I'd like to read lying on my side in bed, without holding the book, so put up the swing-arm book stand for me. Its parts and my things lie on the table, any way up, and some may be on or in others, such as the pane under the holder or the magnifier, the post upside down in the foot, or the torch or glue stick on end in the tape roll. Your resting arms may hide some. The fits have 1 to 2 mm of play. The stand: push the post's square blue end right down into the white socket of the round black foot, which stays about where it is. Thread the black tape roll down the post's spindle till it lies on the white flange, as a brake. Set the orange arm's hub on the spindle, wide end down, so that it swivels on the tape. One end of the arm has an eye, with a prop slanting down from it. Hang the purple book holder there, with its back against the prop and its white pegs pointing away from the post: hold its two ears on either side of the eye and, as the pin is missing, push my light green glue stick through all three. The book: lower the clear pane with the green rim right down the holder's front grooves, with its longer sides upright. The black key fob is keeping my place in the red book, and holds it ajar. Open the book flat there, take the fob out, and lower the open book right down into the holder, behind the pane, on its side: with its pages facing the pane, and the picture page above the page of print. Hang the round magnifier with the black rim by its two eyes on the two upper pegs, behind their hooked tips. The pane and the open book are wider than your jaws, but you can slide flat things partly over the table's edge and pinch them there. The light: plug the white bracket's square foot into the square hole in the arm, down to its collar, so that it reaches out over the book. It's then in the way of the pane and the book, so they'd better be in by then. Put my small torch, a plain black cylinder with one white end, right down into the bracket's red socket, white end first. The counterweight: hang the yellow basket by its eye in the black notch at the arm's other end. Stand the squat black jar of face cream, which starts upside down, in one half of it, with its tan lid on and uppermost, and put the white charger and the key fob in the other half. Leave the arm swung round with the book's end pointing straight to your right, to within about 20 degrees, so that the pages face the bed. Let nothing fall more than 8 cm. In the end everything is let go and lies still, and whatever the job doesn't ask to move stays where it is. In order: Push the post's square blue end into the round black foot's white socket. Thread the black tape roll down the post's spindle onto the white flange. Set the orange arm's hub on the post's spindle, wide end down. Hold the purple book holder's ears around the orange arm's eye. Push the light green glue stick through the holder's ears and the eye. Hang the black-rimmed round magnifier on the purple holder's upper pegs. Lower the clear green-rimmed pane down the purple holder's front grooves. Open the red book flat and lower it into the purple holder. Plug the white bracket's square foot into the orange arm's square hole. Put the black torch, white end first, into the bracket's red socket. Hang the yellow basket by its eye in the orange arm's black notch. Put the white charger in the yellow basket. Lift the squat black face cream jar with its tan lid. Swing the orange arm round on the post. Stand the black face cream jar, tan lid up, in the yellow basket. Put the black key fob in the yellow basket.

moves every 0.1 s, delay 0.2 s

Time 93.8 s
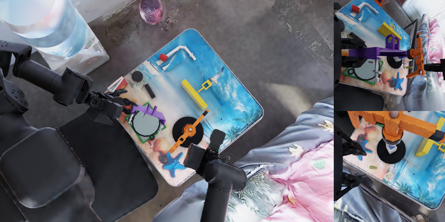C583 R537841243500600509592503462047e519751174 L466838295572569491463527411023e351772328

R502511501
R501509500498500500500
R501509501e503496510
R501509501498500500500e503495510
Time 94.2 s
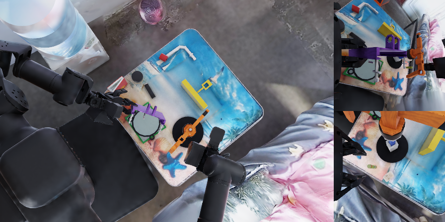C583 R537845244500600505592502462047e519752179 L466838295572569491463527411023e351772328

R503507499497499500500
R502507500
R501504500
R500502500
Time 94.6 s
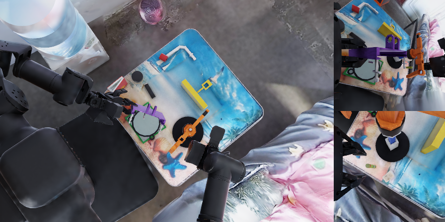C583 R538848244499600502593502462047e520751182 L466838295572569491463527411023e351772328

hold
hold
R499511499499500499488
R498520498499500499488
R496523496499500500490
